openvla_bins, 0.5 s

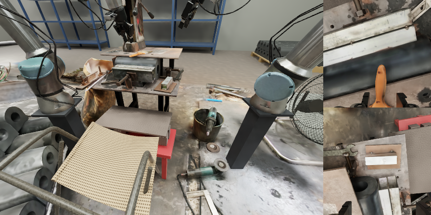R 106 -407 655, -39 66 65, -38 52 -76, 87. L -207 -421 803, 18 60 78, -86 -28 41, 40. Camera 379, 0 -82 -57

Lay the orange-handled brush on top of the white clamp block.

128 128 128 128 128 128 255 141 172 182 128 131 130 116
